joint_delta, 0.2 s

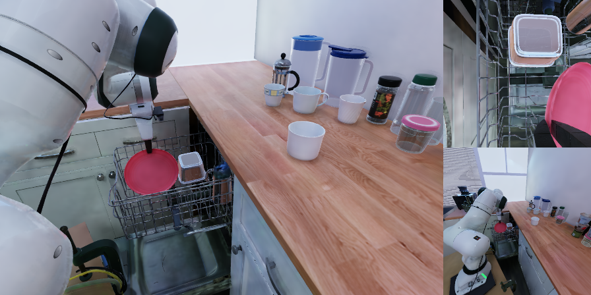R joints 31 49 28 -89 -33 128 139, 390 557 -112, -2 -6 -100, -33 -94 6, 7. Camera 114 -257 389, 52 67 -52, 79 -62 -1

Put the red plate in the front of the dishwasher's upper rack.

R509525490508491517506493
